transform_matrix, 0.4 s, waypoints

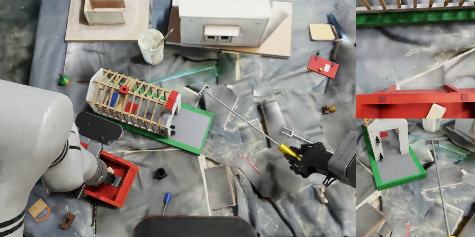R 280 -268 81, 41 50 -76, 77 -64 0, 18. L 229 181 37, 4 -2 -100, -38 -92 0, 11. Camera 108 2 853, 32 1 -95, 0 -100 -1
right matrix: 0.484 0.770 0.415 0.280 0.583 -0.638 0.503 -0.268 0.652 -0.002 -0.758 0.081; gripper: 0.018
left matrix: 0.923 -0.382 0.042 0.229 -0.381 -0.924 -0.015 0.181 0.045 -0.002 -0.999 0.037; gripper: 0.011

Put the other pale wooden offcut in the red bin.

right matrix: 0.484 0.771 0.414 0.280 0.584 -0.637 0.503 -0.268 0.652 -0.002 -0.758 0.081; gripper: 0.000
left matrix: 0.929 -0.368 0.041 0.228 -0.367 -0.930 -0.015 0.181 0.044 -0.001 -0.999 0.028; gripper: 0.000
